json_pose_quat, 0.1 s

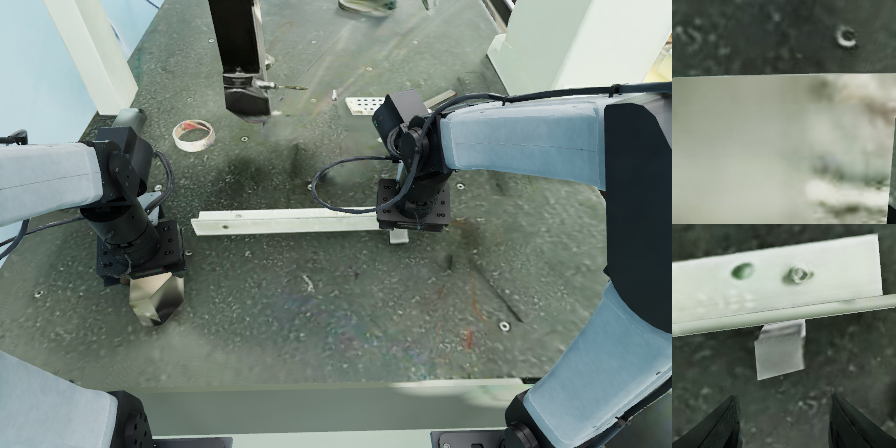R 334 -123 68, 31 -2 -95, -10 -100 -1, 44. L 256 258 49, 13 6 -99, 26 -97 -3, 57. Camera -81 4 569, 64 -2 -77, -3 -100 1
{"right": {"position": [0.334, -0.123, 0.068], "rotation": [0.005, 0.986, -0.049, 0.157], "gripper": 0.044}, "left": {"position": [0.256, 0.258, 0.049], "rotation": [0.024, -0.989, -0.129, -0.069], "gripper": 0.057}}

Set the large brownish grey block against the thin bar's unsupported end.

{"right": {"position": [0.333, -0.122, 0.068], "gripper": 0.045}, "left": {"position": [0.276, 0.215, 0.068], "rotation": [0.010, -0.989, -0.079, -0.129], "gripper": 0.016}}
